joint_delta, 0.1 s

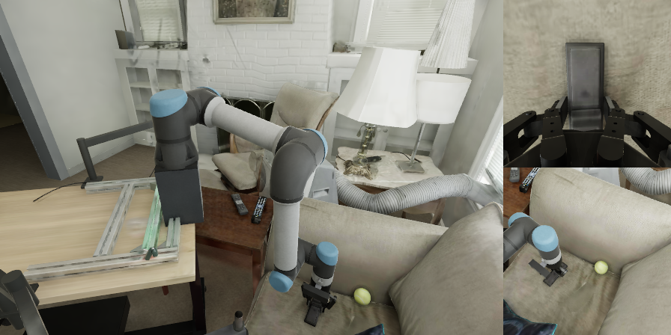R joints -222 12 75 -177 -93 89, 475 -270 -111, -4 -3 -100, -75 66 1, 42. Camera 98 -855 866, 17 86 -48, 98 -19 0

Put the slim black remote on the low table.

R500492508498500500460
